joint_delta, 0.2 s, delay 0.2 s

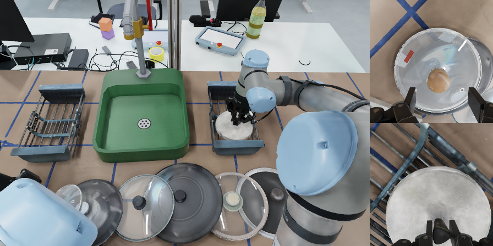R joints 89 -69 100 -123 -89 49, 598 -249 105, 1 1 -100, -76 -65 -2, 23. L joints -31 -68 -138 -87 75 15, 268 420 126, 3 -47 -88, 72 -60 34, 65. Camera -11 -5 869, 62 -4 -79, -2 -100 3

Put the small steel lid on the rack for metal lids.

R501526522453500501477 L500500500500500500501
